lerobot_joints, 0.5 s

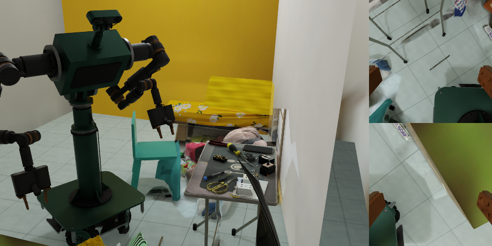R joints 114 -74 60 117 -4 -83 -146, 363 -413 -15, 25 -1 -97, -1 -100 1, 72. L joints -85 -118 157 -149 70 100 -4, 378 284 123, 41 0 -91, 3 -100 2, 72. Base. Head 0 39. Camera 1795 -825 843, -71 62 -34, 66 75 0
{"right_j1.pos": 113.5, "right_j2.pos": -74.4, "right_j3.pos": 60.2, "right_j4.pos": 116.6, "right_j5.pos": -3.7, "right_j6.pos": -82.8, "right_j7.pos": -146.0, "right_grip.pos": 100, "left_j1.pos": -85.4, "left_j2.pos": -118.1, "left_j3.pos": 157.5, "left_j4.pos": -148.6, "left_j5.pos": 70.0, "left_j6.pos": 99.7, "left_j7.pos": -3.5, "left_grip.pos": 100, "forward.pos": 0.0, "left.pos": 0.0, "turn_left.pos": 0.0, "pan.pos": 0.0, "tilt.pos": 38.8}

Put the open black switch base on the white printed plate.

{"right_j1.pos": 113.5, "right_j2.pos": -74.4, "right_j3.pos": 60.2, "right_j4.pos": 116.6, "right_j5.pos": -3.7, "right_j6.pos": -82.8, "right_j7.pos": -146.0, "right_grip.pos": 100, "left_j1.pos": -85.4, "left_j2.pos": -118.1, "left_j3.pos": 157.4, "left_j4.pos": -148.6, "left_j5.pos": 69.9, "left_j6.pos": 99.7, "left_j7.pos": -3.5, "left_grip.pos": 99, "forward.pos": 24.5, "left.pos": 0.5, "turn_left.pos": -1.5, "pan.pos": 0.0, "tilt.pos": 38.7}
